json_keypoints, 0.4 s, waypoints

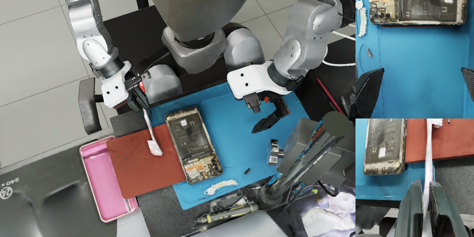R 78 -192 22, 68 24 -70, -16 -87 -46, 6. L 200 -41 87, -8 -41 -91, -98 17 1, 82. Camera 466 -331 766, -41 22 -89, 48 88 0
{"right": {"points": [-3.2, -221.5, 105.1, 79.9, -180.6, 27.6, 75.8, -203.6, 15.5]}, "left": {"points": [209.5, 8.4, 196.4, 149.5, -31.6, 87.9, 249.6, -49.4, 86.7]}}

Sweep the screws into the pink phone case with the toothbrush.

{"right": {"points": [-7.7, -247.1, 105.4, 73.3, -209.7, 24.6, 69.8, -227.2, 15.5]}, "left": {"points": [209.5, 8.5, 196.3, 149.2, -31.5, 87.8, 249.8, -49.5, 86.7]}}
